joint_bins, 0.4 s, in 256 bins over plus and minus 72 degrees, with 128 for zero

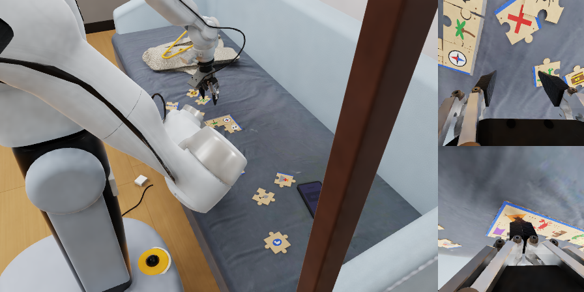R joints -21 75 -68 78 -91 17 -48, 397 84 11, 42 22 -88, -47 88 0, 0. L joints -9 -51 96 -47 36 -34 20, 519 445 41, 9 5 -100, -37 93 1, 64. Camera 81 -682 823, 30 70 -64, 92 -40 -1

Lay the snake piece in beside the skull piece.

128 128 128 128 128 128 128 0 132 131 125 131 120 133 131 169
